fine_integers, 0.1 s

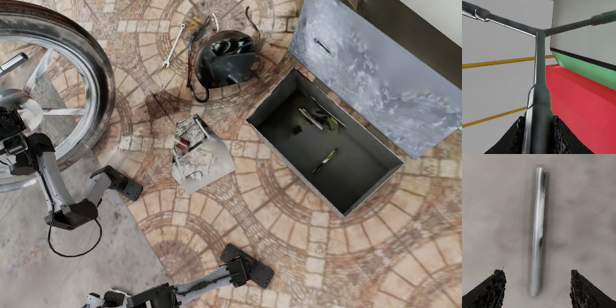R -371 43 34, -9 26 -96, 95 32 0, 49. L 113 337 636, 37 -25 89, 83 -35 -44, 22. Camera 280 -428 1215, 4 30 -95, 49 -84 -24
-37051,4309,3351,-16911,-23641,-2344,4894,11316,33662,63605,-2131,5079,-19503,2177

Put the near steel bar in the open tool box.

-36619,4653,2300,-17279,-23838,-2790,4898,19496,33991,57943,-5993,6516,-21733,22
